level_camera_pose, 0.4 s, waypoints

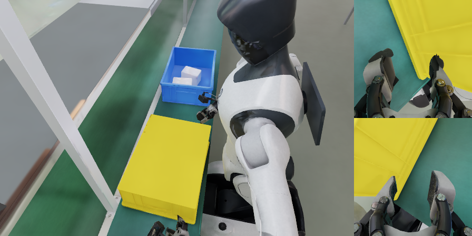R 138 943 836, -75 51 -42, -24 38 89, 50. L -2 980 280, -17 65 74, 49 -59 64, 51. Camera 1042, 0 74 67, 100 0 0
R534736459425551458476538589050 L500745320483565574549441564051

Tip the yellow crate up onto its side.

R533741455426554460478538590050 L499745320483565574549441564050
